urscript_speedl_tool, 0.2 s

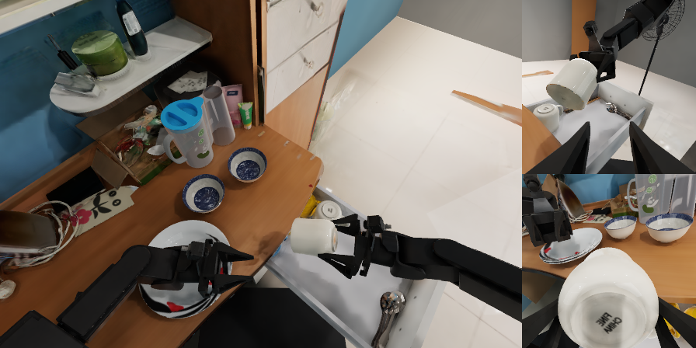R 141 538 138, -93 23 28, 33 22 92, 80. L -36 515 75, 100 3 1, 1 -17 -99, 39. Base. Camera 646, -1 86 50, 100 2 0

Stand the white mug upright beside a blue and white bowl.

speedl(in_tool([0.024, -0.055, 0.046, 0.41, 0.41, -0.28]), a=5) # right
rq_move(154) # right
speedl(in_tool([0.008, -0.023, 0.019, -0.11, 0.06, 0.46]), a=5) # left
rq_move(153) # left
set_base([0.000, 0.000, 0.00])
